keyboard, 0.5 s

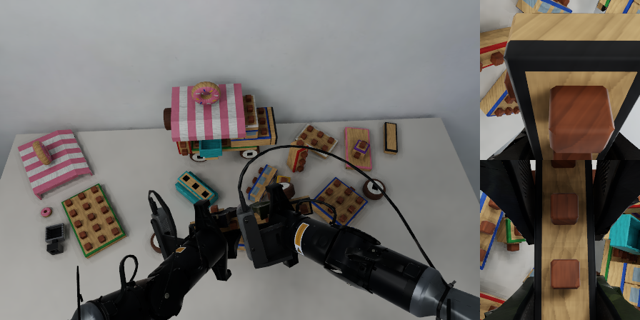R 35 611 269, -50 67 55, -23 -72 66, 31. L -13 622 264, 48 49 73, -25 -72 65, 32. Camera 800, 0 84 54, 100 0 0

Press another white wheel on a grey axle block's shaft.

R> f2 x31 L> a1 r2 s2 z13
